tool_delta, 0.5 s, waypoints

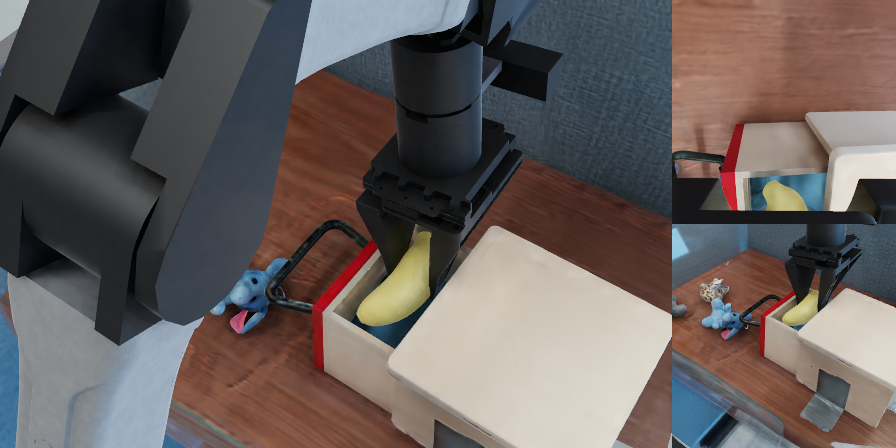R 58 511 359, 12 99 -8, 82 -14 -56, 30. Camera 600, 0 78 62, 100 0 0

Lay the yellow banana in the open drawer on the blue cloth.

R499497510499497499494
